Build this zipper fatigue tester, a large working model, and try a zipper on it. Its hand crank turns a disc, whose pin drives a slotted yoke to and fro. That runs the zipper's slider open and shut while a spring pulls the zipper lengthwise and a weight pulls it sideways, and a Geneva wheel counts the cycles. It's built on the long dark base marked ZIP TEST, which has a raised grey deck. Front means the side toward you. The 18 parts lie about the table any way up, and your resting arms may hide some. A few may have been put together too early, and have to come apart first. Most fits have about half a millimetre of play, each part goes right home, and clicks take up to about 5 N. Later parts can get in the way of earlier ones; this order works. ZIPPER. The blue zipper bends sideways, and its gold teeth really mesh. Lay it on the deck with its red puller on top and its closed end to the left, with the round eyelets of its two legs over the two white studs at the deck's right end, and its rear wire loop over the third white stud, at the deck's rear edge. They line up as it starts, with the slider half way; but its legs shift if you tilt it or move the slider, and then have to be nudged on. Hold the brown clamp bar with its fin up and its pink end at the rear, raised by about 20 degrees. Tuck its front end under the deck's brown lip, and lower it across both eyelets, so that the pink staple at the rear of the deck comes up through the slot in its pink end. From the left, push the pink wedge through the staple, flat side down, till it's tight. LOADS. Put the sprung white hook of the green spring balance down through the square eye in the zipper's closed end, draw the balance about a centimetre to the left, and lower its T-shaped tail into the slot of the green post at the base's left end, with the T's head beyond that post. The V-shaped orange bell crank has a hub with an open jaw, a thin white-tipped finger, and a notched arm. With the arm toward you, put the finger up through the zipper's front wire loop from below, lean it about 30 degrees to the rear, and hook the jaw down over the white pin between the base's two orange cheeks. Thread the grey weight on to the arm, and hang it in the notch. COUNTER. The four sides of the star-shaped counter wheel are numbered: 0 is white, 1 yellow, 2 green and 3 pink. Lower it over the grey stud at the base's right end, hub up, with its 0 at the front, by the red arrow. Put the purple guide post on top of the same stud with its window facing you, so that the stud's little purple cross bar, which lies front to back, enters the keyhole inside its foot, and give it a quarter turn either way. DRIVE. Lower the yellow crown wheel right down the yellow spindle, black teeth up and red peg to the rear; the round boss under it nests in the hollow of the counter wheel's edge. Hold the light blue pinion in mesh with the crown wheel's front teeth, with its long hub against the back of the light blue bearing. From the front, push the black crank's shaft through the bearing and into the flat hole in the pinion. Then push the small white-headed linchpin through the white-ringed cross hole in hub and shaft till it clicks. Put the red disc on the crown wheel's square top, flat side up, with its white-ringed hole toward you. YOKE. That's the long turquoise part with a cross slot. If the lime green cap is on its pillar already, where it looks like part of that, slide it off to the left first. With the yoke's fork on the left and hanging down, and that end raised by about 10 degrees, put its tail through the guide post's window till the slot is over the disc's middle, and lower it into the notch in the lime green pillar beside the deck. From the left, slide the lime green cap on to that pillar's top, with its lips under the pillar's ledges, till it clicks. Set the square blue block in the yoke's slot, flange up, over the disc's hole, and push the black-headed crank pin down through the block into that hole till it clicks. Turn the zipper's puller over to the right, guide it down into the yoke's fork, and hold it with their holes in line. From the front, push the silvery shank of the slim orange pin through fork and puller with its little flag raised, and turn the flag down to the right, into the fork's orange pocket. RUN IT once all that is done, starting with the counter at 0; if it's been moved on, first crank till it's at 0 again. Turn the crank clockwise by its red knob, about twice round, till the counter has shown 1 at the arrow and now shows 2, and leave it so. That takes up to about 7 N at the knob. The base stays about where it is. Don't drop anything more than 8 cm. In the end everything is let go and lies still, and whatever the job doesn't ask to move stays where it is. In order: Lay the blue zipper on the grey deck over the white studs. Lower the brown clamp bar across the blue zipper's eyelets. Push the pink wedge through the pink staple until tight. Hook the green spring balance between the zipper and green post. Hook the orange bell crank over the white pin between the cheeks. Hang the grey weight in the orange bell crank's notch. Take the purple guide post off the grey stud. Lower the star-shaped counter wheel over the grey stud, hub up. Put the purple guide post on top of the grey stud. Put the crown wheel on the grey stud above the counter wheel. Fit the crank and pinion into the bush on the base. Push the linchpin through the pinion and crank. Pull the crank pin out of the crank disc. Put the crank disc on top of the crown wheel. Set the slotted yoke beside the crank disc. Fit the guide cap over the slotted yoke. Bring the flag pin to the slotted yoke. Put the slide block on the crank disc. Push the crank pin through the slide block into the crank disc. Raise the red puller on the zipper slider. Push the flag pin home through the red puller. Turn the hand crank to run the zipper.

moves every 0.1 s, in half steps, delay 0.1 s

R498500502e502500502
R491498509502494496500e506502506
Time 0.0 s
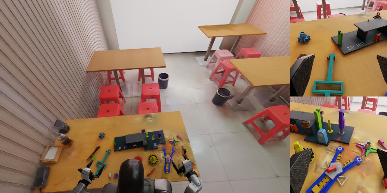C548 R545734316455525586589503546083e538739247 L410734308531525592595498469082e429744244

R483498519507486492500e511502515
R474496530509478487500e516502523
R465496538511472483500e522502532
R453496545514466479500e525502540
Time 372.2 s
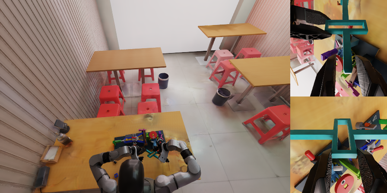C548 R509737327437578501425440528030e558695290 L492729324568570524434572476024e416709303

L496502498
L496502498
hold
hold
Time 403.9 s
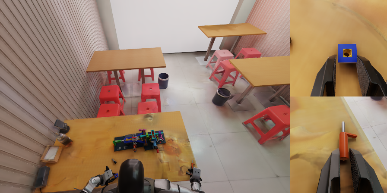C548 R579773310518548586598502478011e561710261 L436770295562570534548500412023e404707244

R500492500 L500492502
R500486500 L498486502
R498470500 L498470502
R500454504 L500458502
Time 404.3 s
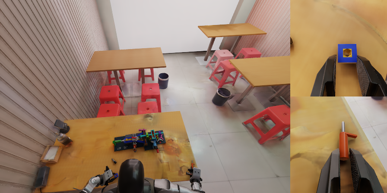C548 R578772310517549586598501480011e562709261 L436769295562571534548501412023e404706244

R502454504e502458498 L502454506
R500462506e500466496 L501458510
R497476512 L501474510
R495486516 L500488506
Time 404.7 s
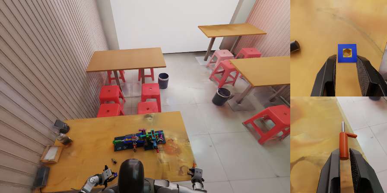C548 R579765309519549585598501478011e562702261 L436762295562571534547501412023e404702242

R500496506 L500496502
hold
hold
hold
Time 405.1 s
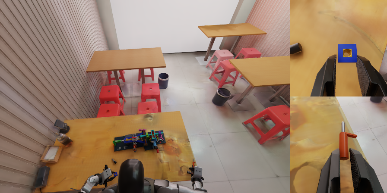C548 R579764310518547586598501479011e562702262 L437761296562571535547502412023e404701242

hold
hold
hold
R485494519506488502490 L493478512504496500490
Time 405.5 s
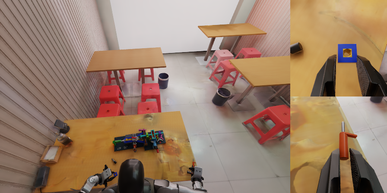C548 R579764310518547586598501479011e562702262 L437761296562570535548501412023e405701241

R467490538512478505490 L486456523508490499490
R439480564518460507490 L467438564520466497490
R416472580521446512490 L449430598531446494490
R404462583523438512490 L439436620535432489490
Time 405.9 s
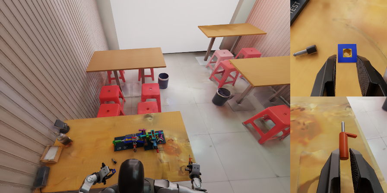C548 R572762319502540592600506495011e562704263 L433754302558567547559506419023e406701240

R400454579523434510490 L439446624536426481490
R395446566524430506490 L449464617530430474490
R393440558524428504490e500520522 L460480607522436468490
R403440543522432502490 L477494593514448467490
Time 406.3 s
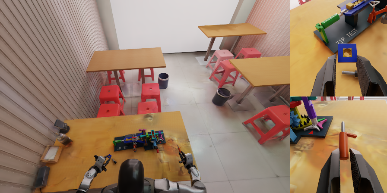C548 R554753333461524589592510537011e562707268 L423744324537545581588512453023e405707242

R413438536522436498490 L488502581508456467490e490556551
R438448524518450495490 L501508570504466470490e494556550
R457462513512464497490 L509510563500472472490
R478478504506482498490 L522514560496478474490
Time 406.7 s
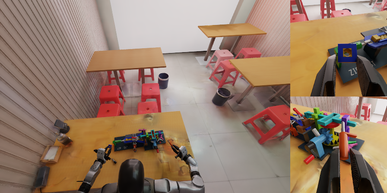C548 R540743339432514572573503568011e562710272 L422741340523531592597495477023e403717252

R490486503504492498490 L531510562498480474490
R496488504 L545508566496484474490
R498488506 L553506566496488474490
R500488506 L569500571494492475490
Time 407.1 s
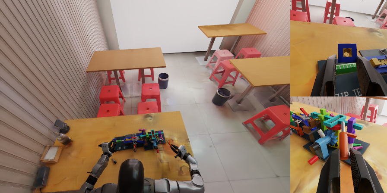C548 R538743339428514568569503572011e562710273 L429741352518526595597477488023e405727264

R500488506 L579496574492494475490
R498490504 L599488573490498477490
R498494504 L609482572488500479490
R500496502 L620476563487506485490
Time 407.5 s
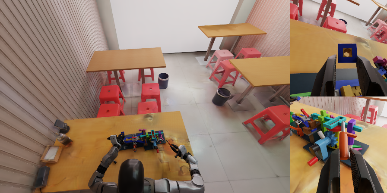C548 R538742340428513568569501573011e562709273 L446739366520526594591459492023e414735282

L622472555487508489490
L625470541486510497490
L630466532486510501490
L633464518485510507490
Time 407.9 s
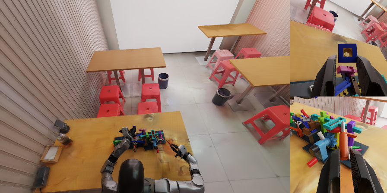C548 R538741340428513568569501573011e562709273 L470733375529532590586450490023e429734299

L634464508485512511490
L633472490482510523490
L632478478480508531490
L607502458475496546490
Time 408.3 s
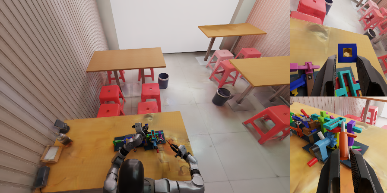C548 R538741340428513568569501573011e562709273 L496728375533544584588454489023e447725309

L582524444470486558490
L532546440469474562490
L490558447471466560490
L466554469483470545490
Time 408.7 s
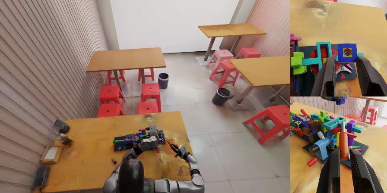C548 R538741340428513568569501573011e562709273 L510734363511568573598482502023e466715309

L473538484494478530490
L482524499503488516490
L492516503507494509490
L495500508510500505490
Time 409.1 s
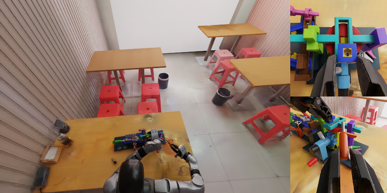C548 R538741340428513568569501573011e562709273 L506744359491575565599498515023e471715306

L499486510512502505490
L501484508510502505490
L501484508510502505490
L499484508510502505490
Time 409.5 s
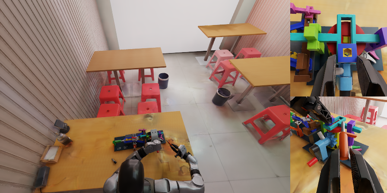C548 R538741340428513568569501573011e562709273 L506745359491575566599498516023e471716306

L499484508510502505490
L502484506508502503490
L502488504506500502490
L502492502
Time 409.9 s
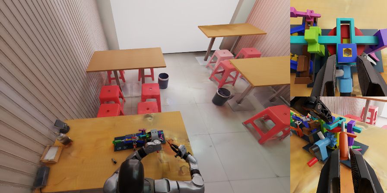C548 R538741340428513568569501573011e562709273 L506744359490573568599500515023e471716306

L500496502
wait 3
L500502500
L502504498
L502506498500500502490
L502508498
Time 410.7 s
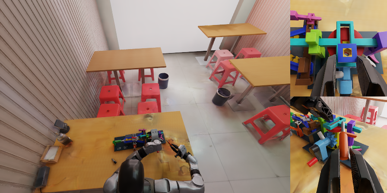C548 R538741340428513568569501573011e562709273 L506743360489572569599500515023e471715306

L500506498
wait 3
L500504500
L500506500
L500508500
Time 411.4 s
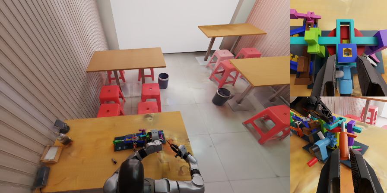C548 R538741340428513568569501573011e562709273 L506744360489572569599501515023e471716305

L500508500
L500508498
L500508498
L500508500
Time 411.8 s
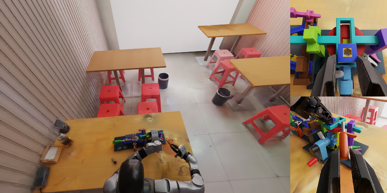C548 R538741340428513568569501573011e562709273 L506745359489572569599501515023e471716305

L500508500
L500510500
L500510498
L500508500
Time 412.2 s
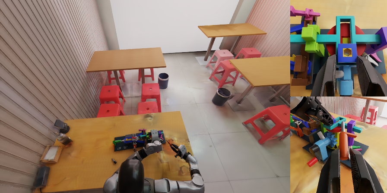C548 R538741340428513568569501573011e562709273 L506746359489571569599501515023e471717305

L500506500498500502490
hold
hold
hold
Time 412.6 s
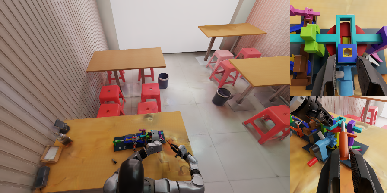C548 R538741340428513568569501573011e562709273 L506747360488571569599502515023e472716305

hold
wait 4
L500500498
L502498500
hold
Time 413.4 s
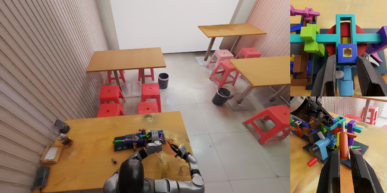C548 R538741340428513568569501573011e562709273 L506747360488572569599502515023e472716305

hold
L502498500502500498520
L502498500502500498520
L502496500502500498513
